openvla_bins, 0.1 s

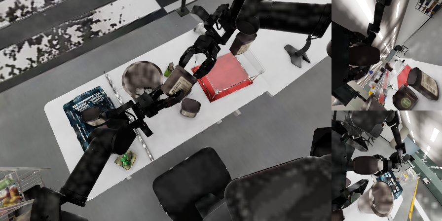R 72 -131 665, -59 79 19, -42 -50 76, 97. L 46 -85 680, 86 -49 15, -42 -50 76, 65. Camera 956, 0 -30 -95

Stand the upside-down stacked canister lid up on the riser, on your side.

126 130 129 128 128 128 255 128 128 128 128 128 128 131
